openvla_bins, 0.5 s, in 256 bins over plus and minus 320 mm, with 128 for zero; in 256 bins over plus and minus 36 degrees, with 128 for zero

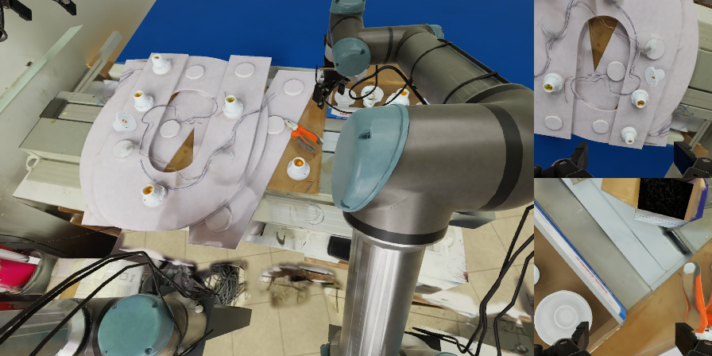R 211 -257 855, 8 45 89, -78 59 -23, 88. L -427 -328 513, 5 4 100, -100 9 5, 88. Camera 752, -8 -46 -89

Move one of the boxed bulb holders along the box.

141 118 132 127 124 121 255 128 128 128 128 128 128 255
